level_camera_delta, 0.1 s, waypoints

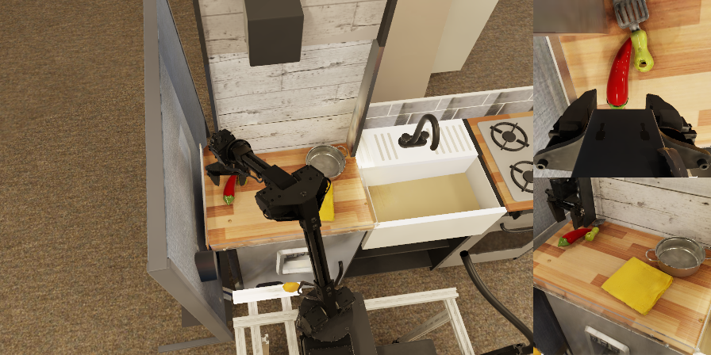R -91 846 487, 0 100 2, 100 0 0, 49. Camera 913, 0 86 50, 100 1 0

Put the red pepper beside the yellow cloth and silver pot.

R496499498499500500501
